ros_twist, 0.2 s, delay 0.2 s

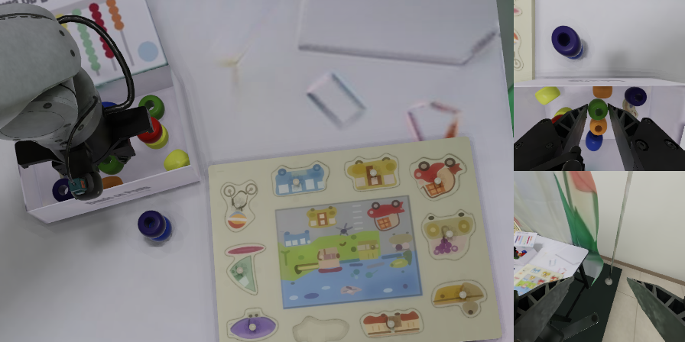R 354 -396 328, 75 31 -58, 38 -92 0, 78. L 405 290 29, -1 0 -100, -29 96 1, 30. Camera 154 6 858, 27 13 -95, 4 -99 -12

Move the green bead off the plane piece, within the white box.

right_twist: {linear: {x: 0.000, y: 0.000, z: 0.000}, angular: {x: 0.00, y: 0.00, z: 0.00}}
right_gripper: {position: 0.078}
left_twist: {linear: {x: 0.003, y: 0.001, z: -0.001}, angular: {x: -0.02, y: -0.03, z: 0.00}}
left_gripper: {position: 0.043}
